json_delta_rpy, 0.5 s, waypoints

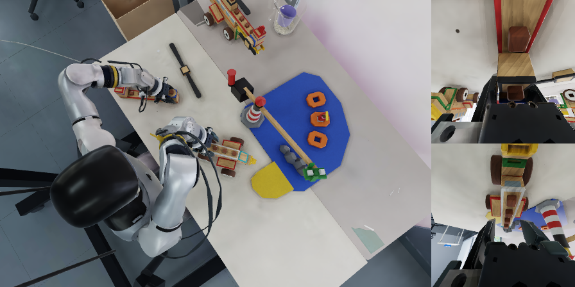R 254 -28 133, 28 -43 -86, 80 60 -4, 43. L 266 235 20, 35 -34 -87, 70 71 0, 31. Camera 177 -135 900, 11 15 -98, 78 -63 0

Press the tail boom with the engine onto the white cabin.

{"right": {"position": {"x": 2.1, "y": -13.2, "z": 19.2}, "rotation": {"roll": 13.5, "pitch": 4.1, "yaw": -9.9}, "grip": 0.54}, "left": {"position": {"x": 5.8, "y": 0.5, "z": 27.8}, "rotation": {"roll": 0.4, "pitch": -0.3, "yaw": -0.2}, "grip": 0.00}}
